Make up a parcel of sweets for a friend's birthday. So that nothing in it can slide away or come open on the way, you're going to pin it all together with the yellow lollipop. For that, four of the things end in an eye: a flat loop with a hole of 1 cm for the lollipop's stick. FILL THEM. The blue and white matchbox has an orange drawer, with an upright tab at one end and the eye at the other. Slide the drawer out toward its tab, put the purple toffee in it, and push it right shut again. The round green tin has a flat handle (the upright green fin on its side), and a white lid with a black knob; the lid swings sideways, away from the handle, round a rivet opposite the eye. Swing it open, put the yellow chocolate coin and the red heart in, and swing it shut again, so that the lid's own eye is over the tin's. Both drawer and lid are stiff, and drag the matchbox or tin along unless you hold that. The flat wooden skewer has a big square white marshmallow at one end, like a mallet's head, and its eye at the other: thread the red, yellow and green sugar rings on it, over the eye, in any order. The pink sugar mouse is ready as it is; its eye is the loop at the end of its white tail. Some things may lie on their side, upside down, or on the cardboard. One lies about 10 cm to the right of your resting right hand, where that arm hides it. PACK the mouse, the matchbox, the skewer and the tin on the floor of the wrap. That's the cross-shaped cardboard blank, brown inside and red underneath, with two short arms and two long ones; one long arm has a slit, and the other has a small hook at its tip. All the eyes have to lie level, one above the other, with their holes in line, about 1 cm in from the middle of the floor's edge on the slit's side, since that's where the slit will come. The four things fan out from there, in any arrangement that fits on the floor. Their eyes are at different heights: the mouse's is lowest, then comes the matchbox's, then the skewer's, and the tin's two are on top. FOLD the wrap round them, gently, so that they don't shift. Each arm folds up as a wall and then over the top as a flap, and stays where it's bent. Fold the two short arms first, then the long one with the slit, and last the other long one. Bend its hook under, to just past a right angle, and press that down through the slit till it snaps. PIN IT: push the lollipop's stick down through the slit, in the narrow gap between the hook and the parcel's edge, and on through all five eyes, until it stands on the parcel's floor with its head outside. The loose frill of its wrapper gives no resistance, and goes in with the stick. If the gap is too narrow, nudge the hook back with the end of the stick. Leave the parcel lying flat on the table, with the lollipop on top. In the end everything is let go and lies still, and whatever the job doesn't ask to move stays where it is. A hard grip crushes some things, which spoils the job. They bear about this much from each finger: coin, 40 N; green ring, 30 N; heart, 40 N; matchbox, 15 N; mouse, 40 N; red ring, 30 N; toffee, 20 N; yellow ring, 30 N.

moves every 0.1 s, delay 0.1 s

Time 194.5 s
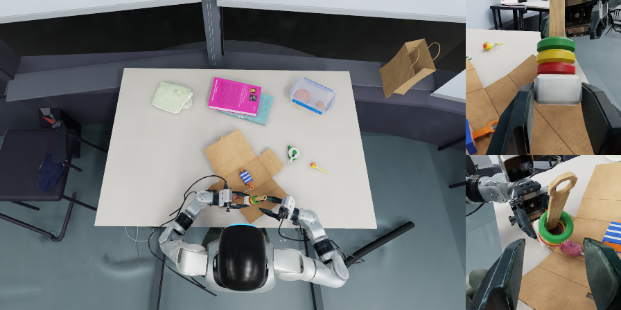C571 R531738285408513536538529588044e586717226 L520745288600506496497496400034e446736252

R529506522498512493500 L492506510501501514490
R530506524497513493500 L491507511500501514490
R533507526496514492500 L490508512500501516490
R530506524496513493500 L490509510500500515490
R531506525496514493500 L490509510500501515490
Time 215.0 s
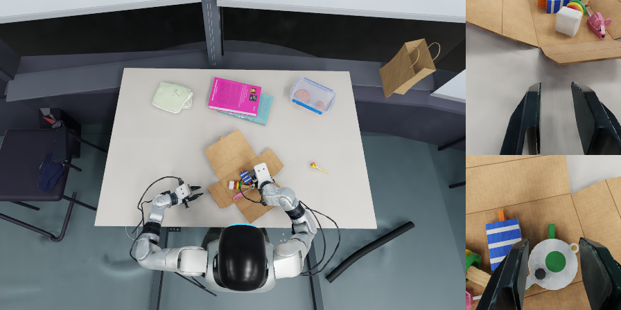C571 R529752320479570568594495533034e568728262 L471761301584541536540498408021e431723241

R505507514492487496488 L502506496500501501492
R508506519492484494488 L503503497
R508509518491483494488 L503503497
R509509518490484494490 L504502497
R508508519491484494492 L504502497
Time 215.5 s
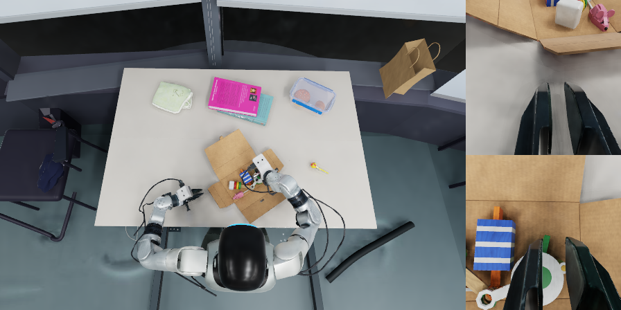C571 R529755326468579552583496556013e569717270 L471763300583541537541499409011e432725240

R509508519491484494494 L503502498
R511509518493486494495 L503501498
R511507515495490495500
R508506510497493497500
R507504509499495498500
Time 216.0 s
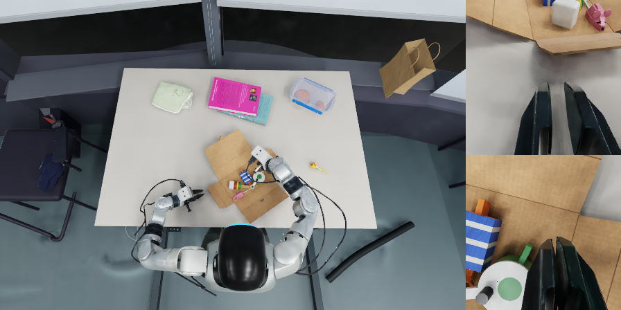C571 R530759331464587534568500573000e564708278 L472763300584541536540498408011e433725240

R505504509499496498500
R505503510500496498500
R505502510500496498500
R506502510500496498500
R505499508
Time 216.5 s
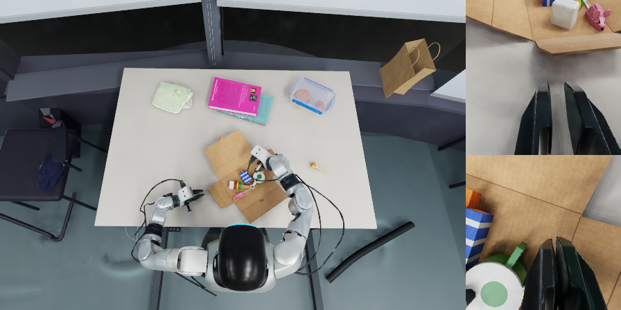C571 R531762333462589527562502579000e560708280 L472763300584541536540498408011e433725240

R506497507
R506494506
R505494507
R504494506
R505494507
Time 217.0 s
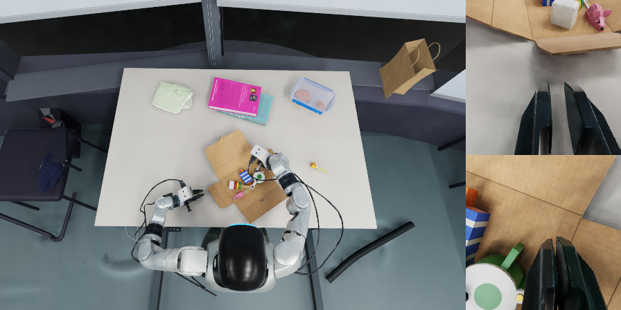C571 R531763333463589525560503580000e558708281 L472763300584541536540498408011e433725240

R503495504
R503496503
R501498501
hold
hold
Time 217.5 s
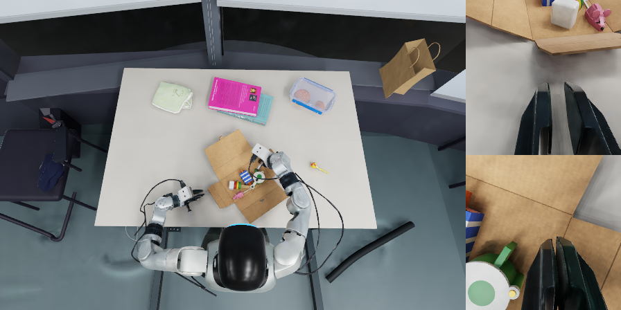C571 R532762334463589527561501579000e558708281 L472763300584541536540498408011e433725240

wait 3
R499505499
R497509498
R497513497500499501500
R496516497
R498516499 L507501503
R499517499 L514502506
R501512499 L520502509
